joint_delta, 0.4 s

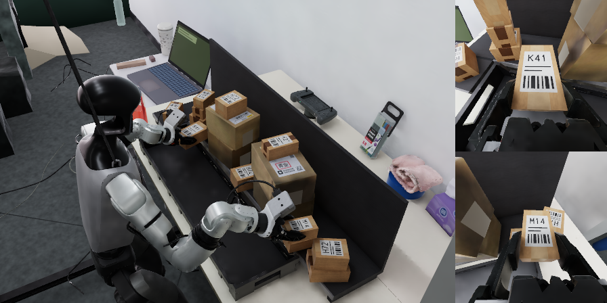R joints -34 -43 -34 -18 39 84 -7, 351 -333 173, 87 -21 -44, -23 -97 1, 44. L joints -9 39 9 -36 -71 54 54, 304 238 90, 84 22 -50, 25 -97 -1, 56. Camera -117 -874 994, 35 69 -64, 89 -46 -1

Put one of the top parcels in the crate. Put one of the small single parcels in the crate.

R720502471366602404577489 L605438424383584457531490
